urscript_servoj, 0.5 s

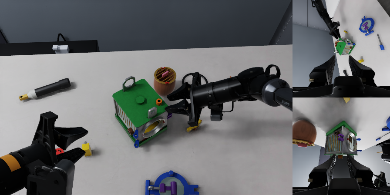R joints 12 113 -68 72 57 61, 389 -82 135, 19 81 -56, -97 23 0, 34. L joints -34 51 -43 -27 38 111, 217 134 268, 60 -59 -54, -51 24 -83, 40. Camera -8 16 719, 59 -4 -81, -6 -100 0
servoj([0.2141, 1.9765, -1.1953, 1.2585, 1.0007, 1.0675]) # right
rq_move(167) # right
servoj([-0.6000, 0.8831, -0.7577, -0.4677, 0.6617, 1.9390]) # left
rq_move(153) # left

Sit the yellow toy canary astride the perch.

servoj([0.2553, 1.9705, -1.3694, 0.8127, 1.0427, 1.2310]) # right
rq_move(166) # right
rq_move(151) # left
